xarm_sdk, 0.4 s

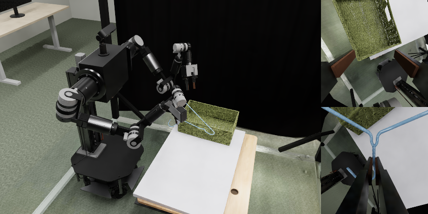R 591 -82 235, 0 25 -97, 80 -58 -15, 4. L 587 288 282, 23 -38 -89, -43 -87 26, 74. Base. Camera 945 -1462 1326, -26 78 -56, 95 32 0
right.set_servo_cartesian([591.1, -81.8, 234.9, -170.9, -11.7, 52.4])
right.set_gripper_position(48)
left.set_servo_cartesian([586.6, 287.8, 281.6, 163.6, -21.3, -20.2])
left.set_gripper_position(850)
base.move(0.0, 0.0, 0.0)

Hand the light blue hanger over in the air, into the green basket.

right.set_servo_cartesian([590.3, -78.6, 237.1, -170.8, -11.9, 52.5])
right.set_gripper_position(0)
left.set_servo_cartesian([587.6, 285.5, 284.1, 163.6, -21.4, -20.6])
base.move(0.0, 0.1, 0.0)
